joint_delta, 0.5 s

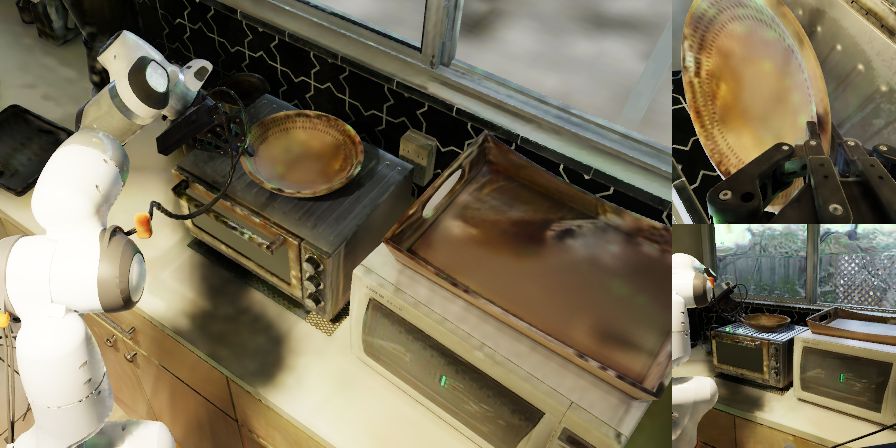R joints 49 10 -10 -91 -40 102 5, 591 276 553, 43 -48 -77, -51 57 -64, 13. Camera -81 -605 1579, 48 45 -75, 68 -73 0

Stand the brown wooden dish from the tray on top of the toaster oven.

R503498499477472517532487
